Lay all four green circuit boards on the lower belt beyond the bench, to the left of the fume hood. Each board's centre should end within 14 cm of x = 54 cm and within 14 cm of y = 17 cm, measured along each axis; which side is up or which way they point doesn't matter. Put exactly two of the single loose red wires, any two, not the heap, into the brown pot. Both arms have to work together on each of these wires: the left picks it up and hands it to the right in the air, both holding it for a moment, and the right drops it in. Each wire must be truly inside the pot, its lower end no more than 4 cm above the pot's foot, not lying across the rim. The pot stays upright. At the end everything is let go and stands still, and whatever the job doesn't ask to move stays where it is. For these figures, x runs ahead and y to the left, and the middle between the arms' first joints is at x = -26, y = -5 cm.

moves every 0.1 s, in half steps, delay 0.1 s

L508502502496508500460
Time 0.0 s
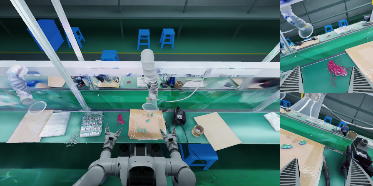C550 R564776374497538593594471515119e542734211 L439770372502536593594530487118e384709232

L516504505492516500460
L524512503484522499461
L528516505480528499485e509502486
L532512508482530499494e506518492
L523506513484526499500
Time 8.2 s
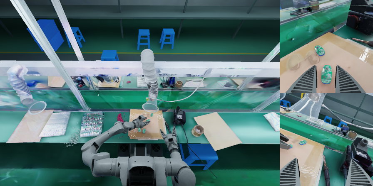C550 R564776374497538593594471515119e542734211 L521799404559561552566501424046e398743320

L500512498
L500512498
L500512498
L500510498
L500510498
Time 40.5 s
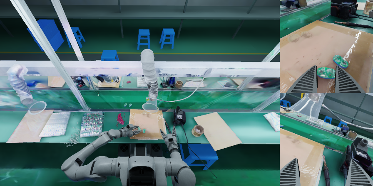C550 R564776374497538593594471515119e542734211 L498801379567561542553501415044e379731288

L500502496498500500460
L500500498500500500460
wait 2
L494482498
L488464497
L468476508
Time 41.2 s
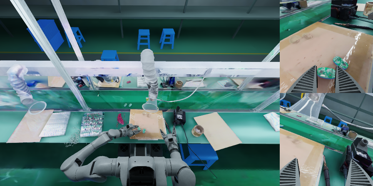C550 R564776374497538593594471515119e542734211 L497797379567561543553502415044e378730288

L449490526
L444494535
L444496539
L444498543
L444500545498498500490
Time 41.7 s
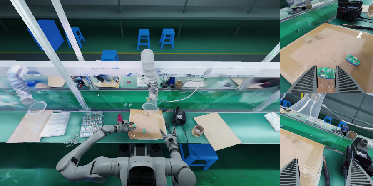C550 R564776374497538593594471515119e542734211 L485794386567561542553501415044e376723287

L462498532e502506500
L466496540502494500490e504514500
L460498548500492500490
L451498560502490502490
L470498539502494502490
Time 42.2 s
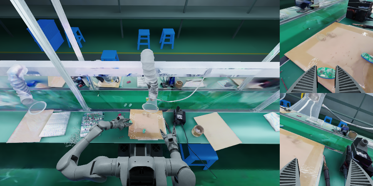C550 R564776374497538593594471515119e542734211 L474794397565561545556501417044e376723288

L474498539500492500490
L467500552500488500490
L461498566500484500490
L476496545500488500490
L478494545500488500490
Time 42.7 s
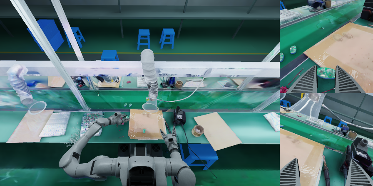C550 R564776374497538593594471515119e542734211 L466794409560562551564501423044e377725292

L471500555500484500490
L465496568502482500490
L482496543500488498490
L480494545500488498490
L471500557500484500490
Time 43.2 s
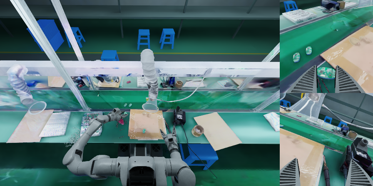C550 R564776374497538593594471515119e542734211 L459793421554561558573501431044e379729297

L467496568500482500490
L480494543500488500490
L478494545502488500490
L471500557500484500490
L465498568500480500490
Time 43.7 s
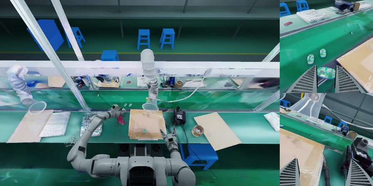C550 R564776374497538593594471515119e542734211 L453793434546562564581501441044e382732302

L478494545502488500490
L480496543500490500490
L471502557500484502490
L465494570502480502490
L482496543500488500490
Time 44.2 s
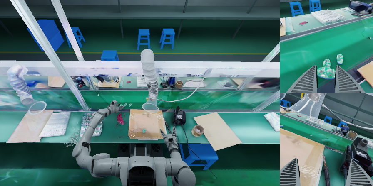C550 R564776374497538593594471515119e542734211 L445793447536562570588501453044e386735310

L482510541500490500490
L473526551500486500490
L473524555502486500490
L486510535502492500490
L495518516
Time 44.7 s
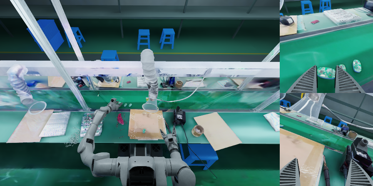C550 R564776374497538593594471515119e542734211 L440798458529562573593501463044e391738317

L498530508
L500536502
L500532500
L500528498
L502522498e510514498
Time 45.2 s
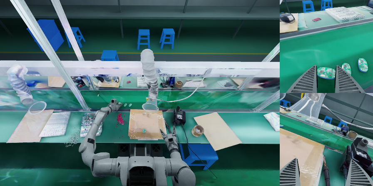C550 R564776374497538593594471515119e542734211 L439804460528561574593501464044e393739317

L502518498
L502516498
L500516500
L502516500
L502516498
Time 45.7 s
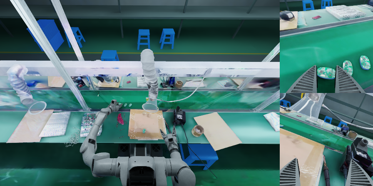C550 R564776374497538593594471515119e542734211 L439807460528561574593501464044e394741317

L502512498
L502508498
L502506498
L500504498
L502504498
hold
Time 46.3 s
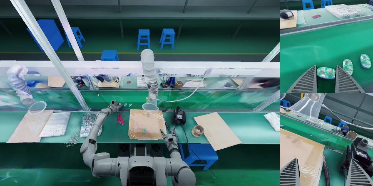C550 R564776374497538593594471515119e542734211 L439808460528561574593501464044e394741317

hold
hold
hold
L500500500500498500516
L500500500500498500516
L498500500500500500515
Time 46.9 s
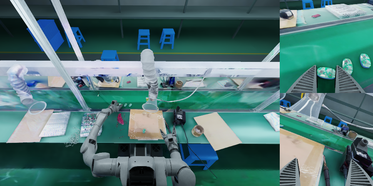C550 R564776374497538593594471515119e542734211 L439809460528561574593501464049e394742317

L496500500500500500505
hold
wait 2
L500470502
L500442502
L519424479
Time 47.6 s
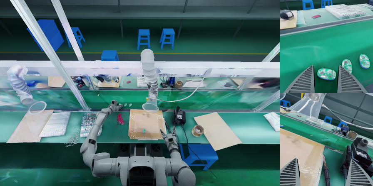C550 R564776374497538593594471515119e542734211 L439806460528562574593501464057e394741316

L536420456
L549460438498504500500
L551494434498506500500
L551508434498506500500
L536508454
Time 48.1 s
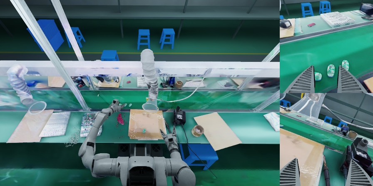C550 R564776374497538593594471515119e542734211 L448792449529561574593502462057e392743311

L536508454
L543504446498502500500
L553506437496506498500e495510474
L538504456e489496483
L528502459
